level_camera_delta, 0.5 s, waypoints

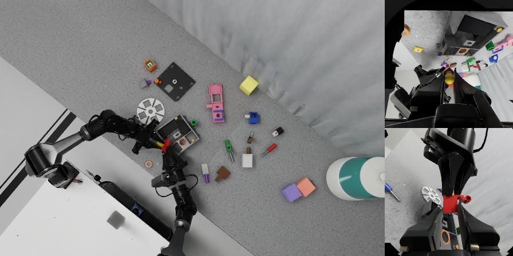R -82 1379 138, -36 5 93, 58 -77 26, 26. L -112 1363 165, 66 70 -29, 57 -22 79, 15. Camera 1503, 1 99 16, 100 -1 0

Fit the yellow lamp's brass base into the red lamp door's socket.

R499500500500500500474 L500501499542524477485
